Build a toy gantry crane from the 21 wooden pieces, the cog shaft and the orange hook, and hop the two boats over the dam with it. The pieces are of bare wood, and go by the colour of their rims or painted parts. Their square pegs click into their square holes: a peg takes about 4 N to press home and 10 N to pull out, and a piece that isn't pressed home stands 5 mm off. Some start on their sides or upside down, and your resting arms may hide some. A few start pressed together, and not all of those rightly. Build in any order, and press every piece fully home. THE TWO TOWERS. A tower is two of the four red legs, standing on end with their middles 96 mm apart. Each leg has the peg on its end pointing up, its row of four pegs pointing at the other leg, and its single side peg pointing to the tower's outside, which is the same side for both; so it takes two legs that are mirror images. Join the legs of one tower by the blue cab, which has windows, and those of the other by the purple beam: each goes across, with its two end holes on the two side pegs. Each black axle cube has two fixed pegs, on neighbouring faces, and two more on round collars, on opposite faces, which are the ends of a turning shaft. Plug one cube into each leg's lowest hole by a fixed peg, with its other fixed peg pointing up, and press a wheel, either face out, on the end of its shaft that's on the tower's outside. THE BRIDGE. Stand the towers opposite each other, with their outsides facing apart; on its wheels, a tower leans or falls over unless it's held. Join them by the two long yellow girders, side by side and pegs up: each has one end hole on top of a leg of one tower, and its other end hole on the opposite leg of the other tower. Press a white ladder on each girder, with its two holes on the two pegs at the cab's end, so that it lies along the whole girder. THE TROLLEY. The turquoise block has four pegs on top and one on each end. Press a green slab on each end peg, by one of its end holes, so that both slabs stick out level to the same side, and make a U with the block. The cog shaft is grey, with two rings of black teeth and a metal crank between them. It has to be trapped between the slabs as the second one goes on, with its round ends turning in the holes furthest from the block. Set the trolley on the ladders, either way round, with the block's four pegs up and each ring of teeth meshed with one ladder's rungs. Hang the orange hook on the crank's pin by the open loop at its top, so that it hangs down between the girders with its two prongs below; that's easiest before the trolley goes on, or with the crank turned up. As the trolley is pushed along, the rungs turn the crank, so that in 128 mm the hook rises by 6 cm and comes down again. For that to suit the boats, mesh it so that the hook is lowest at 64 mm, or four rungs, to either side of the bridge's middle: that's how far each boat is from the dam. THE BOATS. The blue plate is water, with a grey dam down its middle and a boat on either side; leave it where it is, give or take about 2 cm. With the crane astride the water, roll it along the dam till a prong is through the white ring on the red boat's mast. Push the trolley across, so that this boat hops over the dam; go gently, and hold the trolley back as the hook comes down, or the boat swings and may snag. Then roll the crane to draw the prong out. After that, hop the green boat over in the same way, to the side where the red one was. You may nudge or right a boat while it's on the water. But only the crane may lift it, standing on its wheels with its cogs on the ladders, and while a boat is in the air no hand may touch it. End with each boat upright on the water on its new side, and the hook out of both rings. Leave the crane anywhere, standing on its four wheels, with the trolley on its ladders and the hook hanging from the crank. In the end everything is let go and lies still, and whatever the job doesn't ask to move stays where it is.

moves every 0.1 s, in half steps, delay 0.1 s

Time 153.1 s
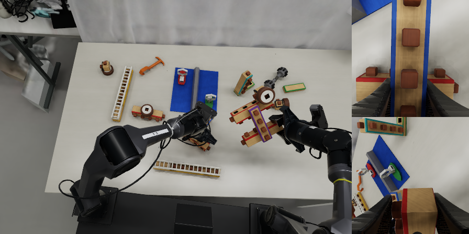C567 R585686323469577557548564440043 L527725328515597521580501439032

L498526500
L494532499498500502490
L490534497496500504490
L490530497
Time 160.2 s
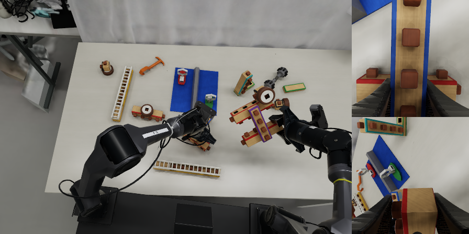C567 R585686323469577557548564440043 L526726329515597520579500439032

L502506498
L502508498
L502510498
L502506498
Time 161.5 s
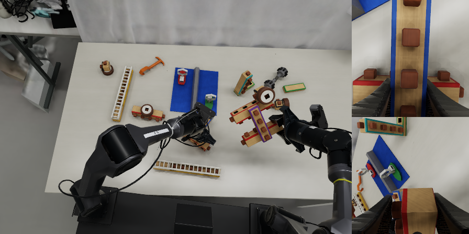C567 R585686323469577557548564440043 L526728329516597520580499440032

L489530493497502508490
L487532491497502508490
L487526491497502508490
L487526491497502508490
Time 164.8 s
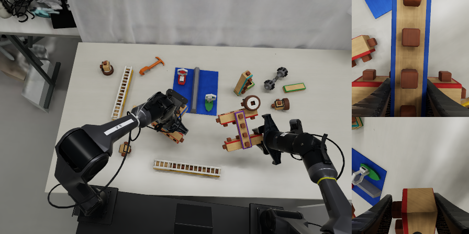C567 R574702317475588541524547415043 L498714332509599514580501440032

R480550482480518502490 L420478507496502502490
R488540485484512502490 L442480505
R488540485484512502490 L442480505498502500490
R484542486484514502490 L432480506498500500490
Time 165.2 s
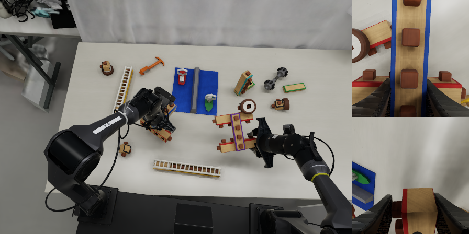C567 R570708314476591535515539409043 L487713333507599511580502440032

R480550482480518502490 L418480507496502500490
R488538485486512502490 L440480505
R488538485484512502490 L442480505498502500490
R484542484484512502490 L434480506498500502490
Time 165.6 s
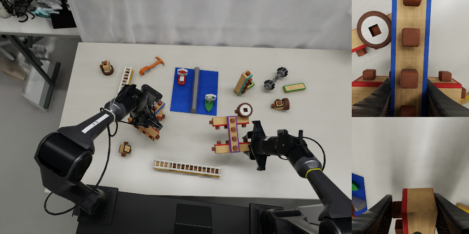C567 R567714312476593528507531405043 L475713335505600508580501440032

R478550480480518502490 L420482507498500502490
R486538483484512502490 L442482505
R486540483484514502490 L440482503498502500490
R484546482482514502490 L432482504498502502490
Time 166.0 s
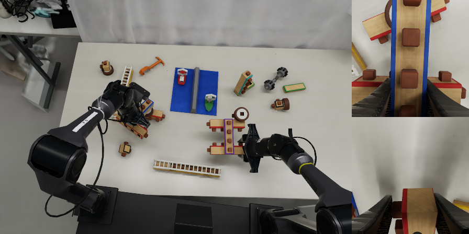C567 R564719310476594522499523403043 L465713336504600507580501440032

R477554478480518502490 L418482505496502502490
R484540482484512502490 L442482503
R490540485488508501490 L440482503498502502490
R495546489492506501490 L432482504498502502490
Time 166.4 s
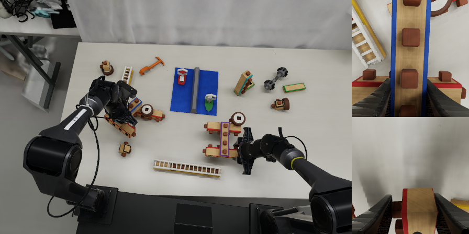C567 R560725308475596515489513401043 L453713338502600504580501440032

R495556489492506501490 L418482507496502504490
R497542488494502499490 L440482505
R499528490 L438482507
R503520492 L428486508498502504490
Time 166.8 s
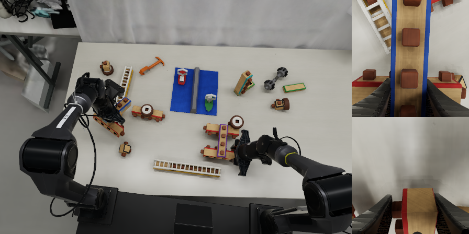C567 R559731308475596513485510402043 L443712338501600502581500441032

R505518491 L415486510497504506490
R505516489 L438486507496504504490
R505516487 L438494507496504504490
R505516487 L430502508494502505490
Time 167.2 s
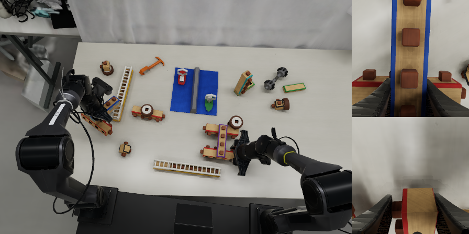C567 R559733308475596514485510402043 L431712340499600500580501440032

R505518487 L417506510495502507490
R505518489 L418520507495502507490
R505518489 L426532506497504506490
R505518487 L437538509498504504490
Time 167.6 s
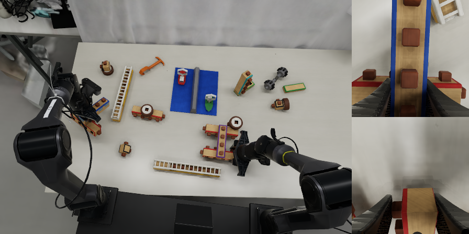C567 R559734308475596514485510402043 L420716340498600496580499441032

R505516487 L455526511
R505514487 L469524510
R505514487 L479522508
R505514487 L481524506
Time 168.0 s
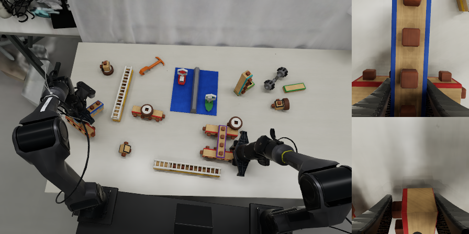C567 R559735308475596514485510402043 L414723341497600495580499440032

R505514487 L484520502500502502490
R505512487 L486514502
R505512487 L488506501
R505510487 L490504501
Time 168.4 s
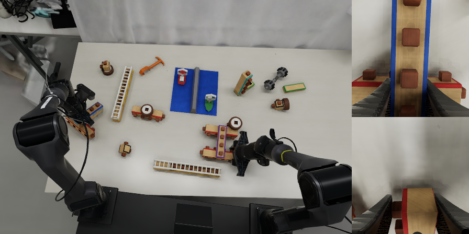C567 R559735308475596514485510402043 L412728341497600495580499440032

R504510485 L494504499
R503508488498496498509 L494506499
R501506494 L494506501
R502504498500498500520 L494504501
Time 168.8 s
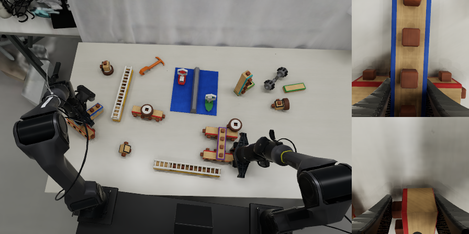C567 R560737307476596512487509401043 L412730341497600495580499440032

R500500500500500500520 L494502501
R500500498498502500510 L494502501
L494502501
L494502501500502502508
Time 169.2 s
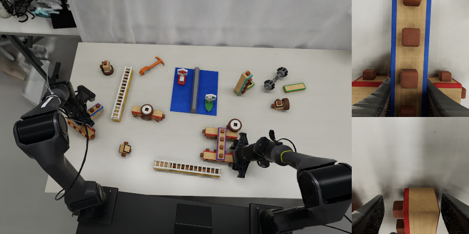C567 R560737307475596513486510401061 L412730341497600495580499440032

L494502501
L494502501500502502514
L496502500500502502513
L498498498500500500507
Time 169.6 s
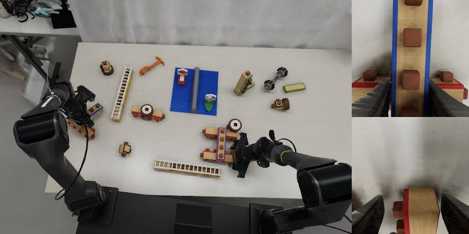C567 R560737307476596513486510401061 L411731342496600495580500439041

L502496498
L502494498
L504496498
L502496500
L502496500
L502496500
L502496500
L502496500
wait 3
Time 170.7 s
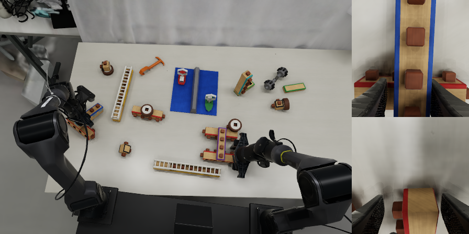C567 R560737307476596513486509401061 L411730342495600496579501439044

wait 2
R506480497 L502478502
R512460497 L502456504
R513444494 L517442508500496500500
R517438494 L532438512502494500500
R514458496 L560456517504490500528
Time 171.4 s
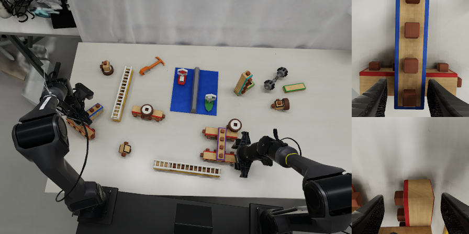C567 R561729306475596512487509401062 L412723342495600495580501440044

R510478497 L579472519504486498528
R506492499 L581484521504484498514
R504496502 L583488521504482498500
R502496504 L585488522506482497500
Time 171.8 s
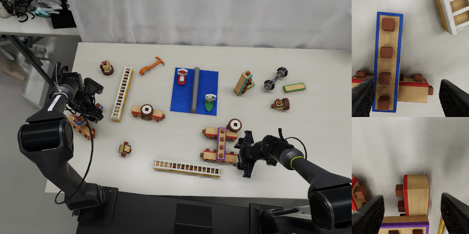C567 R562727305475596511487508401062 L423720344496600495583501444071

R502496504 L587488522506480497500
R502496502 L589488522506480497500
L589488522506480495500
L589492522504482496500
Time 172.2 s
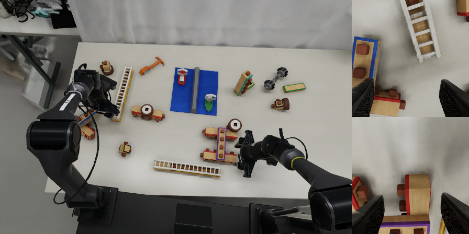C567 R562727306475596512486509401062 L439718347497600497589502454071

L589494520504482496500
L589496520502482498500
L589498518502480498500
L591500518502480498500
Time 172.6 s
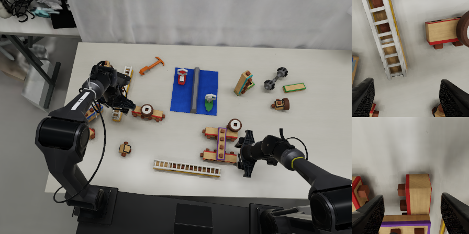C567 R562727306475596513486509401062 L453716350498600500593502462071

L586500516502482496500
L578502515500484496500
L562502511500486498500
L550508510500488498500
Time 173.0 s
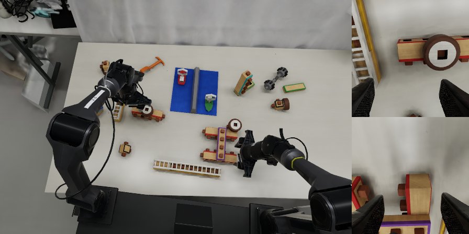C567 R562726306475596513486509401062 L464715352499600501595501469071

L541512509500490498500
L537512508500492498500
L533512508
L529510507
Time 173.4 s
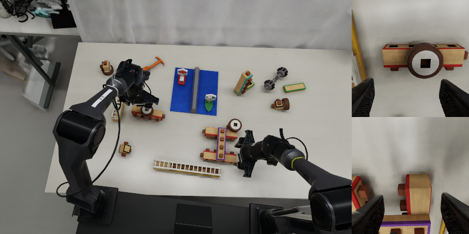C567 R562726306475596513486509401062 L470716352499600500597501474071

L527510507502496500500
L525510507
L525510509502494498500
L523510509
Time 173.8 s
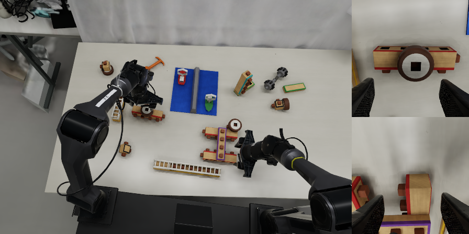C567 R562726306475596513486509401062 L473717352499600500597501476071

L517510508
L513508507
L511506507
L511506507
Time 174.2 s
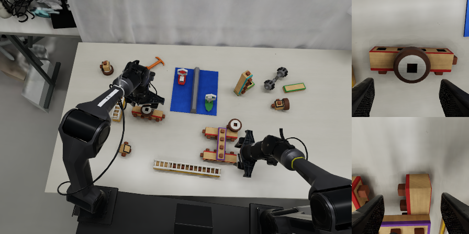C567 R562726306475596513486509401062 L474717352499600500597501477071

L511506507
L509506507
L509504507
L505502506
L505500506
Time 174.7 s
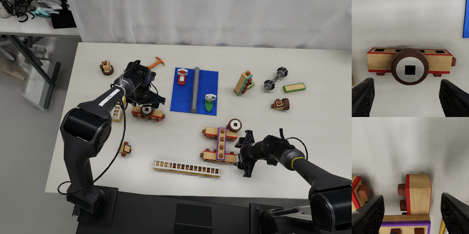C567 R562726306475596513486509401062 L475718353500600500597500477071

L502500504
hold
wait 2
L500520500
L500536500
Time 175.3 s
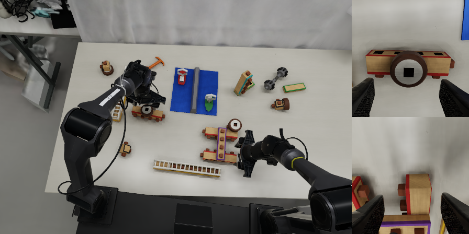C567 R562726306475596513486509401062 L476718354500600501597500478071

L500544498
L497534494
L497528494
L497526494
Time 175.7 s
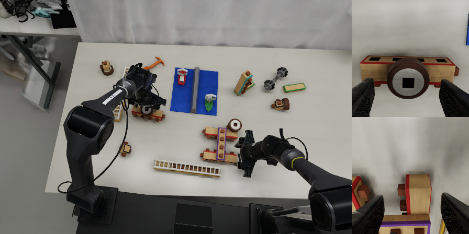C567 R562727306475596513486509401062 L476724354500600502597500478071

L497526494
L497526492
L495518493
L495518493
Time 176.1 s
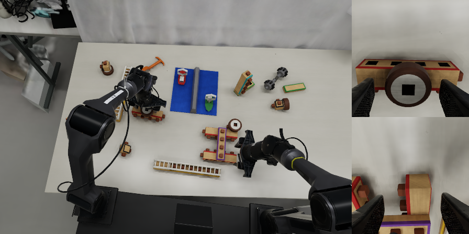C567 R562727306475596513486509401062 L476727354500600502597500478071

L495520494
L495518494
L495514493
L495512493
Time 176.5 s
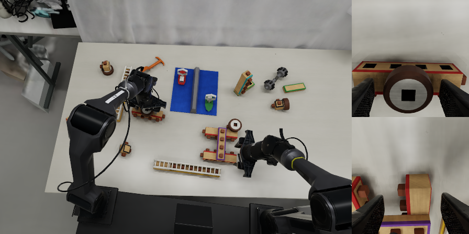C567 R562727306475596513486509401062 L476729354500600502597500478071

L495510493
L495508493
L495506493496502502460
L495506493496502502460
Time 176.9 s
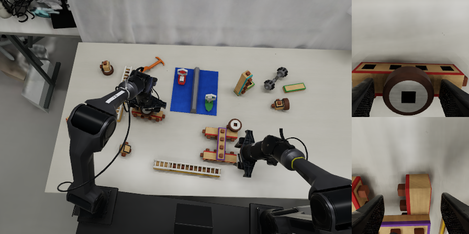C567 R562727306475596513486509401062 L476729354500600502597500478057

L495504494498502502460
L495504494498500502460
L495504494498500502460
L495502494498500502460
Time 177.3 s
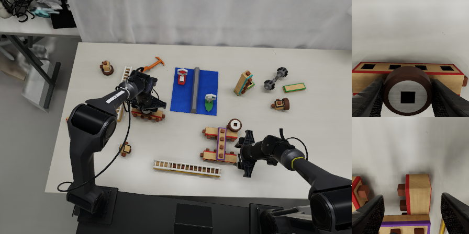C567 R562727306475596513486509401062 L476729354500600502597500478051

L495502494
L497502494
L498502496
L498502496
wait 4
L507480495502500498490
L517456494504502496490
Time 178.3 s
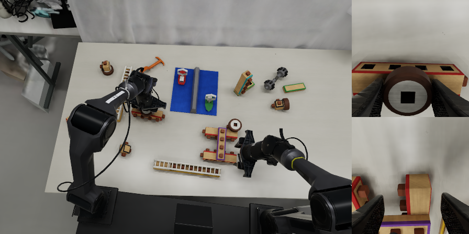C567 R562727306475596513486509401062 L476730354500600502598500478051

L545450487509502489490
L571444490518504482490
L586446492523502475490
L592448494525500471490
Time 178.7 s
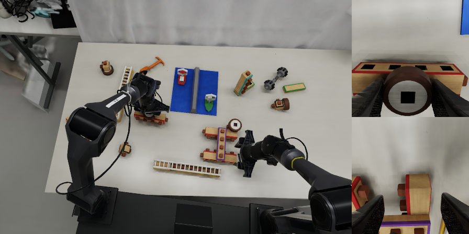C567 R562727306475596513486509401062 L481726349502600502597499475051

L594448493527500469490
L595448489526500467490
L574454500523498473490
L574450496523498471490
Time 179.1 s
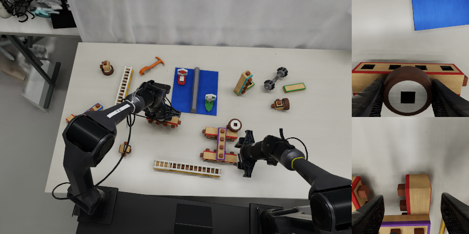C567 R562727306475596513486509401062 L494723343515598512596489473051

L577446489523498469490
L589440482524498465490
L572446492521498469490
L569442488518496468490
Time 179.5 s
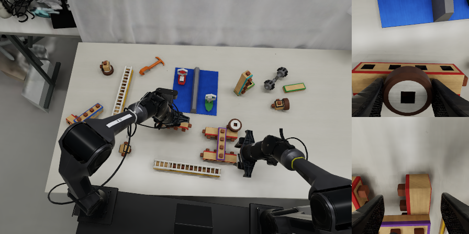C567 R562727306475596513486509401062 L504719337526595519594480472051

L572438480520496465490
L579432471522496461490
L567438484518496468490
L562434483516496466490
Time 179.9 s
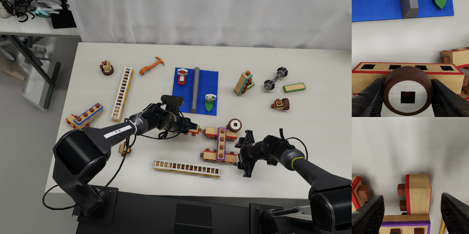C567 R562727306475596513486509401062 L513716331537590525591470471051

L564428475518496462490
L568422464517496458490
L567420456517496454490
L563418455515494452490
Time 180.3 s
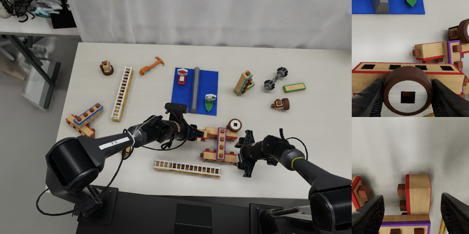C567 R562727306475596513486509401062 L519711324547583528587460471051

L559420457515494454490
L557426453513492452490
L554430447508492451490
L551434450507492453490
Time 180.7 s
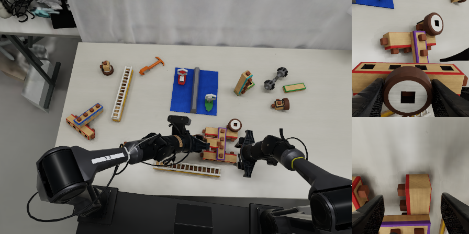C567 R562727306475596513486509401062 L527706311563571532578444470051

L544432447504492451490
L540430441506492449490
L535432450504490451490
R491480491504494504500 L522430449502490449490
